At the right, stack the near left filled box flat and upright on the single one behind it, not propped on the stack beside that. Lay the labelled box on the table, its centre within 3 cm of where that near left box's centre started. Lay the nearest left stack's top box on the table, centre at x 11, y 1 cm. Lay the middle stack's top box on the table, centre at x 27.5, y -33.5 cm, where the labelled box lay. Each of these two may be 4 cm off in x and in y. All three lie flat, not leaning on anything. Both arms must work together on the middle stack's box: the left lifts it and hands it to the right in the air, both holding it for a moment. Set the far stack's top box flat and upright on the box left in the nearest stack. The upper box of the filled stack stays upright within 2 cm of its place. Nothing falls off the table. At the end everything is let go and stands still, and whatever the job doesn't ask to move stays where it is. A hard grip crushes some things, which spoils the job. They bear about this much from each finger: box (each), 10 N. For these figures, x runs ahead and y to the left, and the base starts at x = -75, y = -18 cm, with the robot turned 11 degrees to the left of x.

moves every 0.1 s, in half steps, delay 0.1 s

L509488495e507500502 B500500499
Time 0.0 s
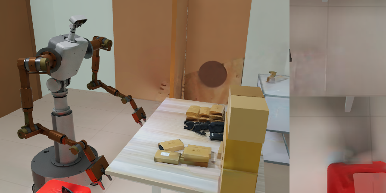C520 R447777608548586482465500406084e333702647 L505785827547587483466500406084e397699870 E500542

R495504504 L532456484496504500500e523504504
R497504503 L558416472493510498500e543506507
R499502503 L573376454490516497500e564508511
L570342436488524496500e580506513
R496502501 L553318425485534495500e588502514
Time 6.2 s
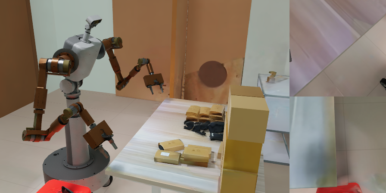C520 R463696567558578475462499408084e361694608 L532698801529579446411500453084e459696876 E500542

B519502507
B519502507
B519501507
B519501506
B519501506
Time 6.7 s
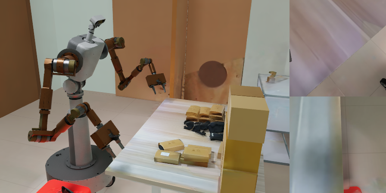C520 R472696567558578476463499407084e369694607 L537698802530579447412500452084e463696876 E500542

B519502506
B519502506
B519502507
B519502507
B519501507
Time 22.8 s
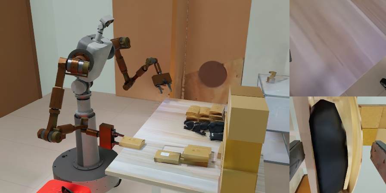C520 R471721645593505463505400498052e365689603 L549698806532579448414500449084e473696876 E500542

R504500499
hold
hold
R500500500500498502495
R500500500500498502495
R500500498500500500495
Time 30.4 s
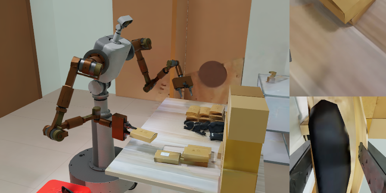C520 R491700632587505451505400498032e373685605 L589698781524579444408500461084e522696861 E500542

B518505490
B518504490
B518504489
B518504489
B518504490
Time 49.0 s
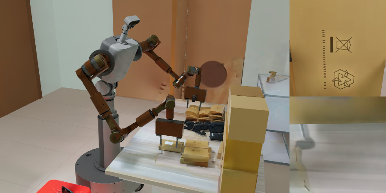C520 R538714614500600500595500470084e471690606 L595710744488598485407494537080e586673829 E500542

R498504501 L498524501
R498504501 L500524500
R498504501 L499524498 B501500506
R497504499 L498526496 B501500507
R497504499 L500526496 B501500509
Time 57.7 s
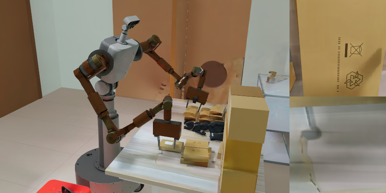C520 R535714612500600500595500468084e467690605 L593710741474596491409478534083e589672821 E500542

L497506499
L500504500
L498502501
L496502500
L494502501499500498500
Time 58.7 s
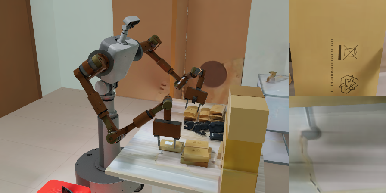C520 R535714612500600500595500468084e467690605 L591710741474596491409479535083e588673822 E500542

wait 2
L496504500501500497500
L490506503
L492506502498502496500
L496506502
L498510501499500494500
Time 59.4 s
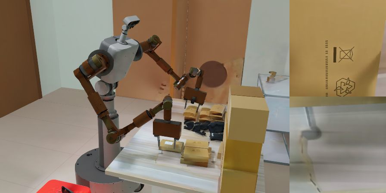C520 R535714612500600500595500468084e467690605 L590711742477597490408481535083e587674823 E500542

L498512501497500488500
L496514502494500487500
L498516501494500487500
L498512501497500493500
L498504501
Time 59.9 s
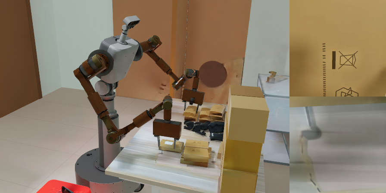C520 R535714612500600500595500468084e467690605 L590714742487598486407493536083e585676827 E500542

L500502500500500500495
L499502498500500500495
hold
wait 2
L500500500500500500495
L498502501500500500495
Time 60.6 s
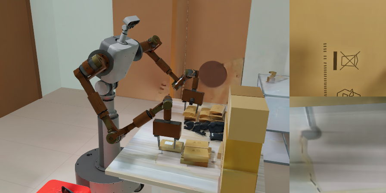C520 R535714612500600500595500468084e467690605 L590714742487598486407493536080e585676827 E500542

hold
L500500500501500502509
hold
L499500498
L499498498
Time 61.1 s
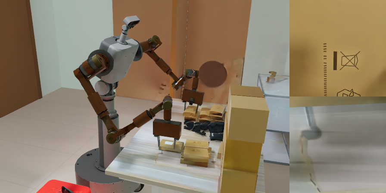C520 R535714612500600500595500468084e467690605 L590714742487598486407493535080e585676827 E500542

L498488501
L498480501
L498476501
L496474500
L496474500
L496474500
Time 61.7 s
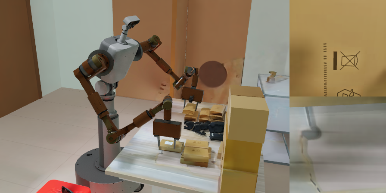C520 R535714612500600500595500468084e467690605 L588708742487598487407492536080e587675825 E500542

L496472500
L496472502
L496474502
L496478500
L499488498
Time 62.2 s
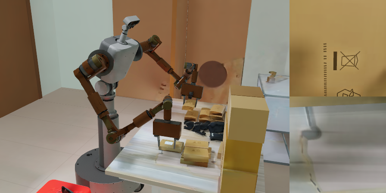C520 R535714612500600500595500468084e467690605 L587702743487598487407492536080e588673824 E500542

hold
hold
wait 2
L484508476e499504479
L442526412500500504500e488508424
L392542343502500508500e473508364
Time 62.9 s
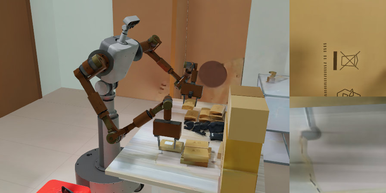C520 R536714612500600500595500468084e467690605 L583703735486598487406491534080e586673814 E500542

L353542308e456500328
L337536312e444490327
L349524346498504496500e441484353
L401514408500504496500e458486407
L459504464e482494462
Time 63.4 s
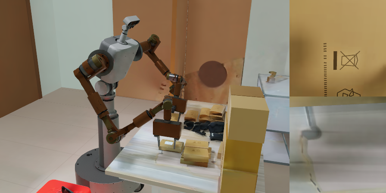C520 R535714611500600500595500467084e467690605 L546712693485598488408490537080e576672781 E500542

L492500493
hold
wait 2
L501514502
L501526502
L501528502
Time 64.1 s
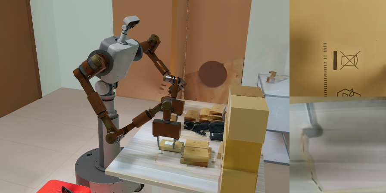C520 R534714611500600500594500467084e466690604 L546712692485598487407491536080e575671777 E500542

L501528502
L501530502
L499530503
L499524503
L501516502
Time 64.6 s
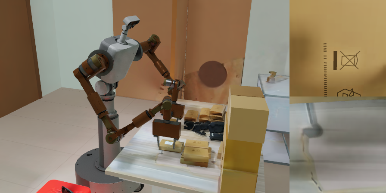C520 R534714611500600500594500467084e466690604 L546720692485598487407491536080e573674780 E500542

L500512500
L498510501
L498508501
L500504500
hold
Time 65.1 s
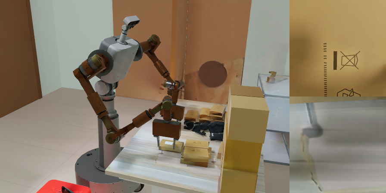C520 R534714611500600500594500467084e466690604 L546722692485598487407491536080e573674780 E500542

L500502500498500501514
hold
hold
hold
hold
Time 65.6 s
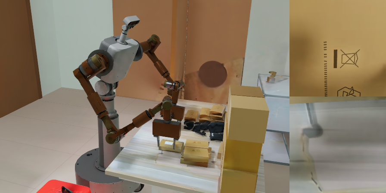C520 R535714611500600500594500467084e466690604 L546723692485598487407491536084e573674781 E500542

hold
L501490502
L502478504
L504476505
L506474504
L504478503
L501478502
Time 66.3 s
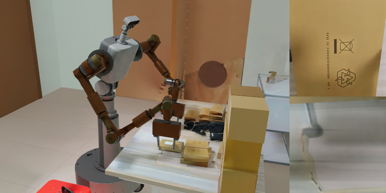C520 R535714611500600500594500467084e466690604 L547717693485598487407491537084e575673780 E500542

L500474500
L500472500
L500472500
L500474500
L502482499
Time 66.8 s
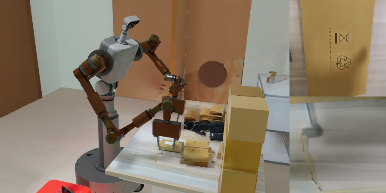C520 R535714611500600500594500467084e466690604 L548710694486598487407491536084e576671779 E500542

L502494499
hold
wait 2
L512500506500496504500e506502508
L541502520500486513500e521506539
L584502541495470522500e538510579
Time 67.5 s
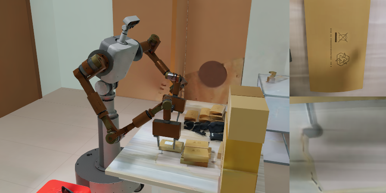C520 R534714611500600500594500467084e466690604 L551708695481597486406487533084e579670785 E500542

L628496562492456530500e552512621
L658486583488448535500e554506647
L680464601483442533500e551496669
L691446618478440528500e541484676
L692428629477442520500e528472676
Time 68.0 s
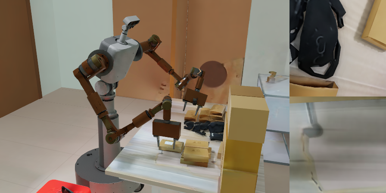C520 R534714611500600500594500467084e466690604 L593700717467585459409460491084e590670819 E500542

L675412631476446514500e516464661
L647408620477454507500e506460637
L607424597482466504500e501466604
L563452561490480503500e500478560
L525484524496494500500e500492522
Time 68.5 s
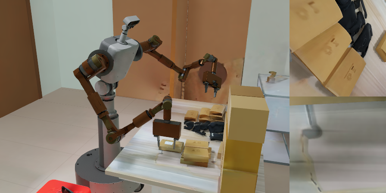C520 R535714612500600500595500468084e467690604 L627678746482573434420450467084e593662851 E500542

L503500505
hold
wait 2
L502504499501498502500e501500497
L507510501498496510500e499504494
L514520502494496520500e497510490
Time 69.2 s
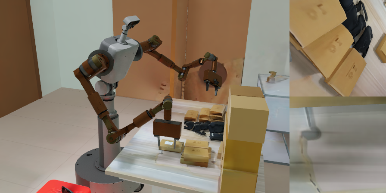C520 R535714612500600500595500468084e467690605 L628679746480571433422447467084e592662853 E500542

L520532504492494530500e495514485
L522536505489492536500e492518484
L522540505484488541500e489522481
L522540505481486544500e486524480
L521542508478486546500e487524477
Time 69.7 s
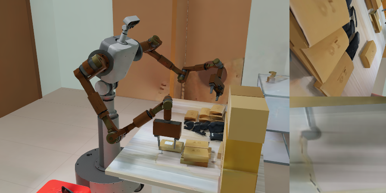C520 R535714612500600500595500468084e467690605 L633687747466555423445423469084e591666849 E500542

L521542508475484545500e487524477
L519538507476484543500e487522477
L520538508477482540500e488520479
L517536507477482535500e487520482
L512530507481486529500e490516485
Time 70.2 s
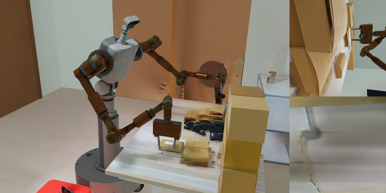C520 R535714612500600500595500468084e467690605 L639698749465518408486402486084e587672844 E500542

L508524507486490522500e494512487
L504514505493492512500e495508494
L503508501498496505500e497504499
L500504500
hold
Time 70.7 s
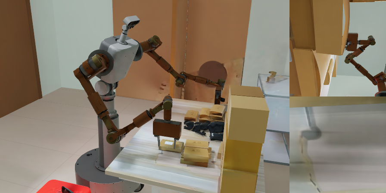C520 R535714612500600500595500468084e467690605 L640701751469508405497400493084e586674841 E500542

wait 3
L499508489500502500495
L499514480500502500495
L500514476500500500495
L498516477501500502495
L499514479501502502495
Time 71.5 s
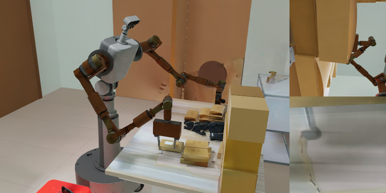C520 R535714612500600500595500468084e467690605 L640704746468507405498400493076e587674838 E500542

L496506478500502500495
L492500475500500500495
L492502479500500500495
L493502486500500500495
L495502489500500500495
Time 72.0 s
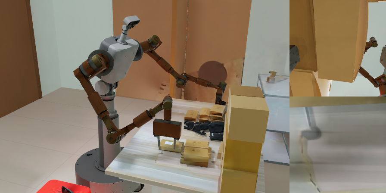C520 R535714612500600500595500468084e467690605 L639704741468507406497400493068e587675835 E500542

L497502493500500500495
L497500495500500500495
L498500496500500500495
hold
L500502500501500502495
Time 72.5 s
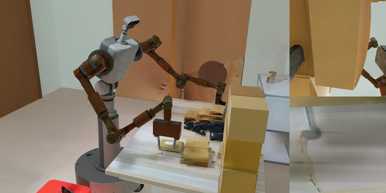C520 R535714612500600500595500468084e467690605 L639704740468507406497400493060e586675834 E500542

L500502500501500502495
L500502500500500500495
L500502500500500500495
L500500500500500500495
L500502500500500500495
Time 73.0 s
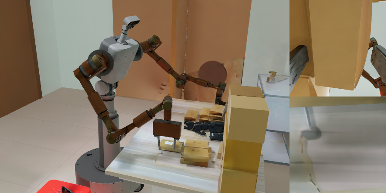C520 R535714612500600500595500468084e467690605 L639704739468507406498400493051e586675834 E500542

L500502500500500500495
L500500500500500500495
L500502500500500500495
L500502500500500500495
L500500500500500500495
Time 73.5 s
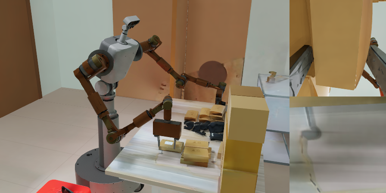C520 R535714612500600500595500468084e467690605 L639704740468507406498400493043e586675834 E500542

L498502501500500500495
L498502501500500500495
hold
hold
hold
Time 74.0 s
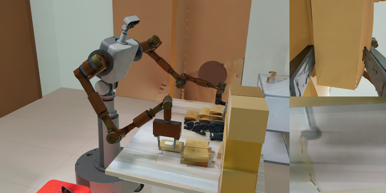C520 R535714612500600500595500468084e467690605 L639704740468507406498400493038e586675834 E500542

hold
L500502500500500500495
L500502500500500500509
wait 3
L500498500
hold
L498492501
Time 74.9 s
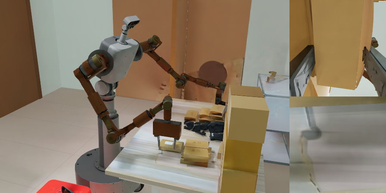C520 R535714612500600500595500468084e467690605 L639704739468507406497400493038e586675835 E500542

L497486504
L498482505
L498476505
L497474504
L495474504
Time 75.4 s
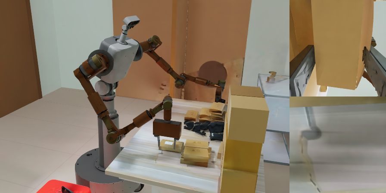C520 R535714612500600500595500468084e467690605 L638698740468507406497400493038e585676838 E500542

L496476506
L498476505
L499486503
hold
hold
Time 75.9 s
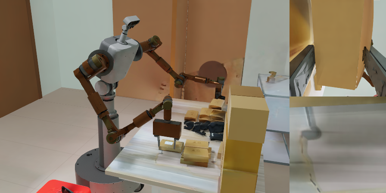C520 R535714612500600500595500468084e467690605 L637693741468507406497400493038e584676842 E500542

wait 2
L500502504e497500508
L501504517502494495500e490500534
L499506531506488488500e475500568
L486508540507486488500e465494594
L467508542507486488500e459484613
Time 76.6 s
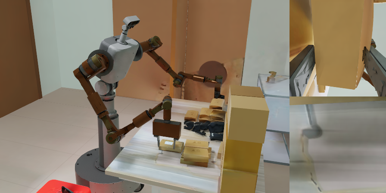C520 R535714611500600500594500467084e466690604 L637693745475512404491401490038e580674853 E500542

L443508543508488489500e453472623
L417514540510490493500e450460626
L394516534508492498500e451448619
L377512531509496505500e456440610
L377512526510496511500e464436591
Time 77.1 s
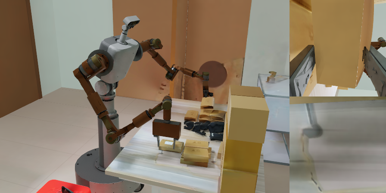C520 R535714611500600500594500467084e466690604 L617694753484518403487402484038e570666880 E500542

L384512523508498512500e472442571
L408510520508498512500e481452552
L443510514506500508500e490472529
L478504506e496490511
hold
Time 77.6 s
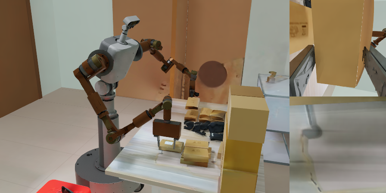C520 R535714611500600500595500467084e467690604 L593696757483523404495403478038e564654895 E500542

hold
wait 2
L498514501
L498526501
L498528501
L498528501
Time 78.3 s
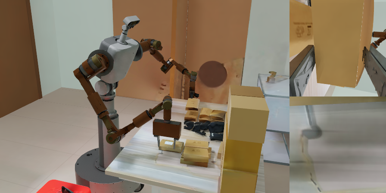C520 R535714611500600500595500467084e467690604 L594699758484523404495403478038e563656895 E500542

L501528502498498501500
L501528502
L498528501
L498516501
L500510500
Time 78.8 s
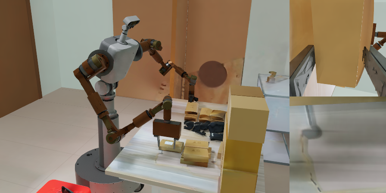C520 R535714611500600500595500467084e467690604 L593706758484522404496403478038e560660893 E500542

L500512500
L500510500
L499506498
L500504500500500500540
L500502500500500500540
